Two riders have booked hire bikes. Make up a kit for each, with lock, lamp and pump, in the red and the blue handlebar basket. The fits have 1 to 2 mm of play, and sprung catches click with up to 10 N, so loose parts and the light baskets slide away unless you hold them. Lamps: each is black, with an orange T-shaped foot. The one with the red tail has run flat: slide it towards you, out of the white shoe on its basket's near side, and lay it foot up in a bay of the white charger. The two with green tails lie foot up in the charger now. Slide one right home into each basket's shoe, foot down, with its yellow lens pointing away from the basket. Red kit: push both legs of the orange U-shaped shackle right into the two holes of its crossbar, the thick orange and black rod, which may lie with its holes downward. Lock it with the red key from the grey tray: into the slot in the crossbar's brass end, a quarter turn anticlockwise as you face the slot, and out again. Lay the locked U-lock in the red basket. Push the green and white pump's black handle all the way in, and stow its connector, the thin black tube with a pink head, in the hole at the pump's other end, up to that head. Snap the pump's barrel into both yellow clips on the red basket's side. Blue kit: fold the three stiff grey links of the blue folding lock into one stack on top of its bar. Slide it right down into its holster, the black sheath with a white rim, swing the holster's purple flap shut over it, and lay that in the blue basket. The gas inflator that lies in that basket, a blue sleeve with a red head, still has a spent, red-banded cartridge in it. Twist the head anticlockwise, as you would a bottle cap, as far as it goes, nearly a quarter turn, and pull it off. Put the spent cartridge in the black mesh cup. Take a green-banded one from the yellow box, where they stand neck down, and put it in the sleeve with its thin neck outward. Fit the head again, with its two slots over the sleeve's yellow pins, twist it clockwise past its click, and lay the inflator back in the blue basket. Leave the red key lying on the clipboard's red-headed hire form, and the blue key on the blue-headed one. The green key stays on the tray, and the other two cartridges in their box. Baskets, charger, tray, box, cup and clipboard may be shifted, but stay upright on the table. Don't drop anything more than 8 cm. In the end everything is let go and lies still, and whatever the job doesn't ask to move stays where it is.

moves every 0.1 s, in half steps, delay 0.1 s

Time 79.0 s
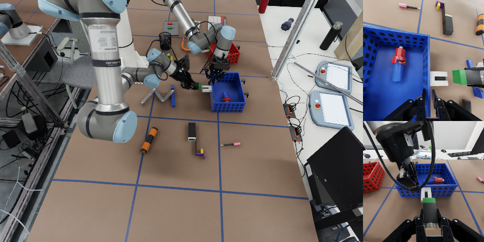C555 R520730477573568501501500400035 L544735485480594474402479499021

R522506507
R525506504
R524504501
R524504501
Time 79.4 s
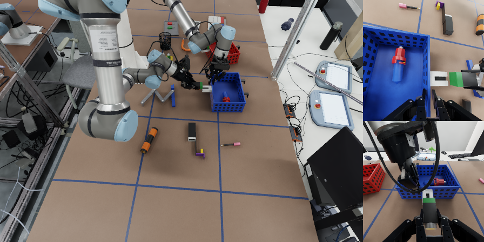C555 R522731478574567501501500400035 L544735485480594474402479499021

R523504500
R521502499
R521502499
R524500499
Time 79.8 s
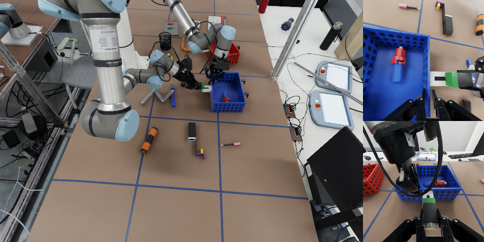C555 R525731478574567501501500400035 L544735485480594474402479499021

R524500499
R527500498
R528500500
R531500499
